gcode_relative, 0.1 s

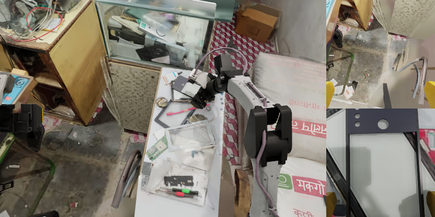R 527 -171 29, 27 41 -87, 86 -50 4, 94. L 269 352 332, 49 1 -87, 1 -100 0, 94. Camera 42 -14 839, 45 0 -89, 2 -100 2

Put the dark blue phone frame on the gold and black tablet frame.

T1 G91 G1 X-3.1 Y-0.7 Z15.5 A-0.2 B0.2 C0.0 S94.0
